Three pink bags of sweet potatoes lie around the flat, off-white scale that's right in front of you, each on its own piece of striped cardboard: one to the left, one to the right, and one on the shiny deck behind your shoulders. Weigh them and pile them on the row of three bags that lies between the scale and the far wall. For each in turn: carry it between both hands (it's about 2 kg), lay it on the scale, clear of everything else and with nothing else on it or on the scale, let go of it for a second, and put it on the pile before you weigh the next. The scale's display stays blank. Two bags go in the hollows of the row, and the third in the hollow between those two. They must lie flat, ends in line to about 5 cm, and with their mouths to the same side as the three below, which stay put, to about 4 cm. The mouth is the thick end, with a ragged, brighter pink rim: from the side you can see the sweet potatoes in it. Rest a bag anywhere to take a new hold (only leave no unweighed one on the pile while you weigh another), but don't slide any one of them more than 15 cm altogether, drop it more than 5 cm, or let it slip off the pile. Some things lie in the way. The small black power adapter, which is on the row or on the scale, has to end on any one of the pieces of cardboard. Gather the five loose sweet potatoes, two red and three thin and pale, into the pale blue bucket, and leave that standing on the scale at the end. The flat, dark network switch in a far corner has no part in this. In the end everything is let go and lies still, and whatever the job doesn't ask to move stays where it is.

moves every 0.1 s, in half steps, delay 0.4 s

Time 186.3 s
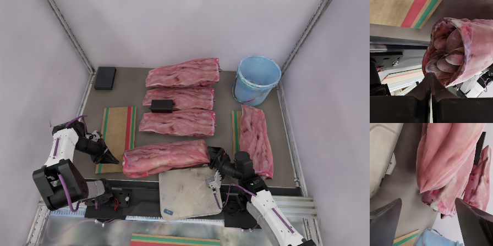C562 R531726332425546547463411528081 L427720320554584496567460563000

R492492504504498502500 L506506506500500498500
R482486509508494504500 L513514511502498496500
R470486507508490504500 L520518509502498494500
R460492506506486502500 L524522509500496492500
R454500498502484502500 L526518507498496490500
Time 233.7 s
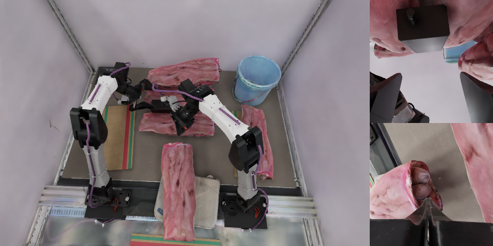C562 R495711349440577479545554571000 L467706393568574501508491599089

R461480486492494532500 L502512498
R463482490493496530500
R464482492495496528500
R466484494497496528500
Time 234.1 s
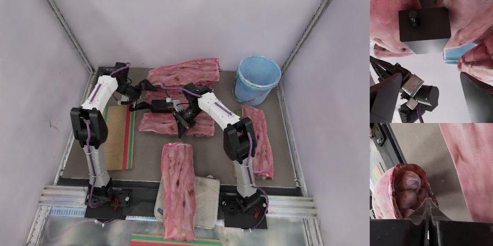C562 R494717348437570467542567561000 L466707393567574500508494600089

R468482496497496526500
R470480499499496524500
R476480499501496520500
R482484499499498514500
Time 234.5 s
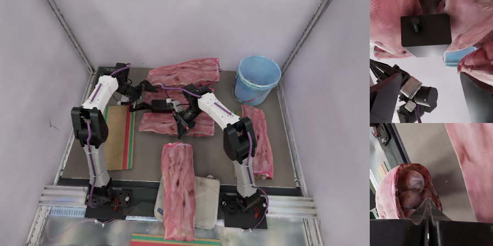C562 R494717346435567465540570559000 L466708393566575499507495600089

R488488497498498510500
R492492496
R496496496
hold
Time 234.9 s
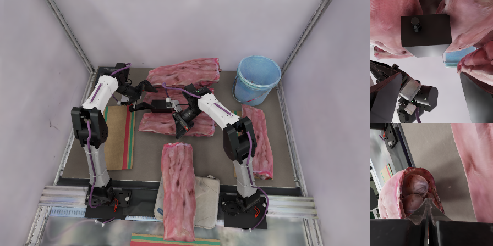C562 R491716347430562465534573560000 L466708393566575499507495600089

hold
hold
L506514508504498500500
L515530519508496502500
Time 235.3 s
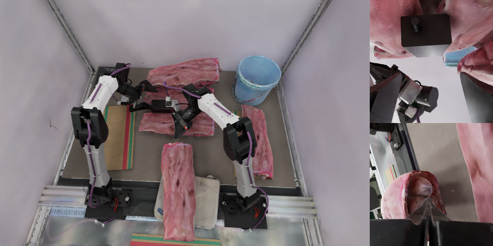C562 R490715347428559464531574559000 L466708393566575499507495600089

L525552515508498502500
L533562510508500502500
L532566502504500502500
L526562499502500502500
L516542507
